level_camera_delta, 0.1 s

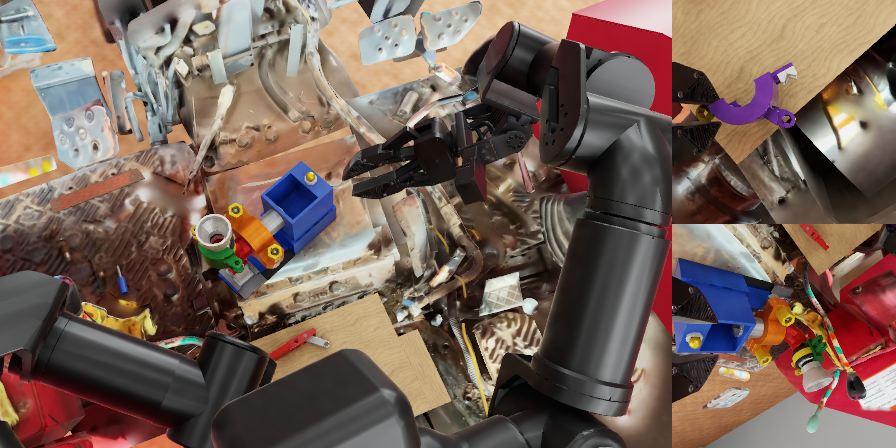R 29 877 501, -88 47 -10, -47 -79 39, 28. L -119 1065 143, 1 100 0, -35 0 -94, 16. Camera 1167, 0 90 44, 100 0 0

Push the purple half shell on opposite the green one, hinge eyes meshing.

R500500500500500500499 L504480510497508495484
